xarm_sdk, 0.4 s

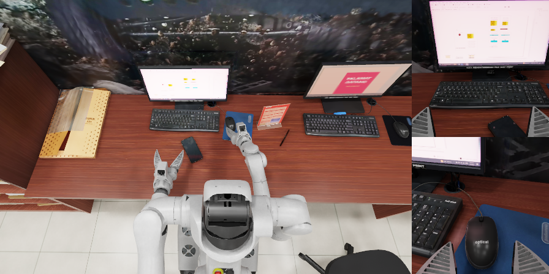R 573 -89 76, 78 17 -60, 22 -98 1, 76. L 344 254 219, 93 -1 -36, -1 -100 -1, 119. Camera -140 40 1302, 47 3 -88, 2 -100 -2
right.set_servo_cartesian([573.3, -88.8, 75.8, 179.4, -52.8, 13.0])
right.set_gripper_position(539)
left.set_servo_cartesian([344.1, 254.1, 218.7, -178.0, -69.2, -2.6])
left.set_gripper_position(844)

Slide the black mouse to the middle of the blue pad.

right.set_servo_cartesian([583.1, -84.9, 67.4, 179.3, -52.6, 13.2])
right.set_gripper_position(554)
